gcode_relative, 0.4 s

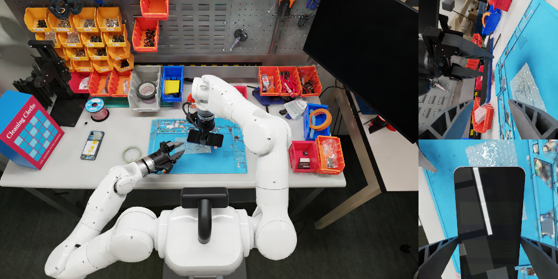R 457 -13 111, -8 2 -100, 98 -21 -8, 75. L 409 100 110, 60 -77 -21, -31 1 -95, 41. Camera -166 -3 1087, 53 -2 -85, -1 -100 1

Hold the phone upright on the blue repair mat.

T1 G91 G1 X-0.5 Y-0.4 Z0.0 A-0.1 B0.0 C0.0 S33.2
T2 G91 G1 X19.0 Y-39.1 Z-1.9 A0.1 B-8.3 C-3.3 S42.2
